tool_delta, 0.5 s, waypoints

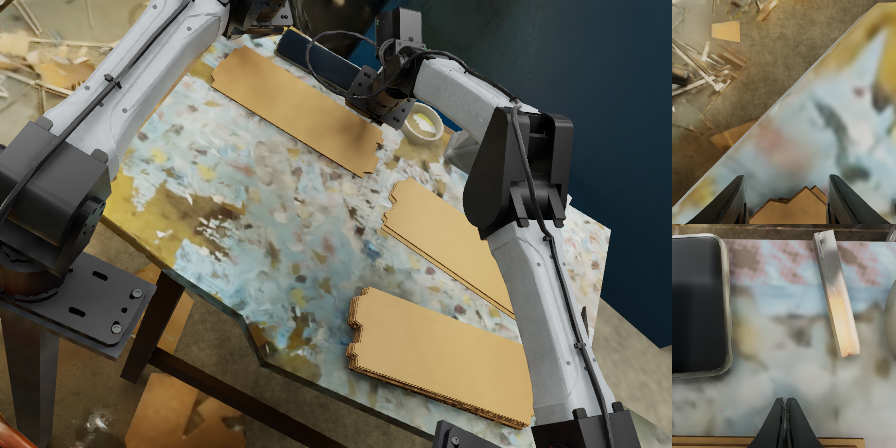R 364 706 704, 19 86 47, 94 -1 -35, 2. L 124 696 781, -9 96 28, 92 -2 39, 40. Camera 726, 34 79 51, 92 -39 0

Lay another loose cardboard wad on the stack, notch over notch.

R497503513498503503499 L499495502504501501499
